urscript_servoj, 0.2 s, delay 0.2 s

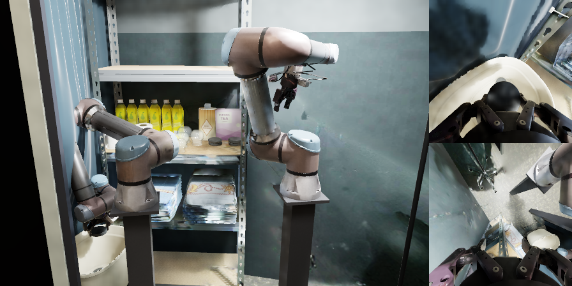R joints 51 -120 124 -96 -76 -78, 351 -333 250, 19 17 -97, -65 76 1, 87. L joints -40 -167 -124 36 85 200, 401 537 -340, 23 13 -96, 50 -87 0, 78. Camera -1136 181 546, 95 -13 -28, -14 -99 0
servoj([0.8911, -2.0927, 2.1596, -1.6736, -1.3246, -1.3668]) # right
rq_move(2) # right
servoj([-0.6932, -2.9226, -2.1641, 0.6318, 1.4759, 3.4982]) # left
rq_move(29) # left

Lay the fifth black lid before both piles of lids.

rq_move(0) # right
servoj([-0.8189, -2.7347, -2.3670, 0.6755, 1.4673, 3.4833]) # left
rq_move(145) # left
